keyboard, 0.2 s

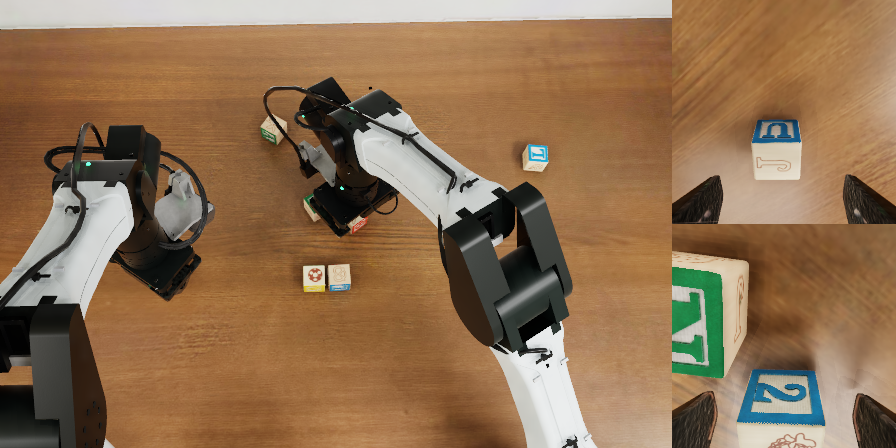R 50 867 381, 1 100 -2, 77 0 64, 66. L -210 825 276, 0 100 -2, 83 -2 -56, 66. Camera 888, 3 92 39, 100 -3 0

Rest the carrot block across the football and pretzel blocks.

R> x40
